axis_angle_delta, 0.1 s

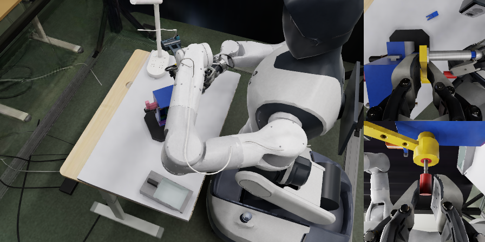R 341 -31 228, 30 95 -1, 4 -3 -100, 15. L 409 -11 316, 37 -38 -85, -72 -69 -1, 7. Camera 110 743 1244, 19 -51 -84, -94 -35 0

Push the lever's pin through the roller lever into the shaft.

right position: 0.2 0.2 0.0; rotation: 0.35 0.04 0.94 0.1; gripper: 0.0
left position: 0.0 0.0 0.0; rotation: -0.44 0.01 -0.90 0.1; gripper: 0.0
